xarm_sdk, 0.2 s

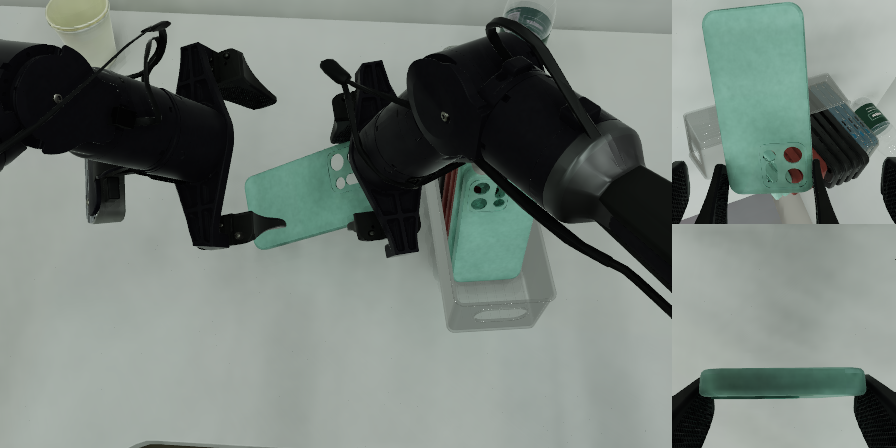R 362 -19 180, 29 33 -90, -89 -24 -38, 73. L 349 60 216, 39 -50 -78, 92 16 36, 99. Camera 20 -28 691, 50 4 -86, 8 -100 0
right.set_servo_cartesian([362.1, -18.9, 179.5, -157.3, 12.8, -69.4])
right.set_gripper_position(624)
left.set_servo_cartesian([349.3, 59.6, 216.1, 155.2, 31.3, 86.5])
left.set_gripper_position(839)

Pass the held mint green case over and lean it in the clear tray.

right.set_servo_cartesian([351.8, -55.3, 216.3, -154.5, 3.2, -56.1])
right.set_gripper_position(537)
left.set_servo_cartesian([339.5, 87.5, 261.1, 156.4, 30.4, 87.8])
left.set_gripper_position(850)
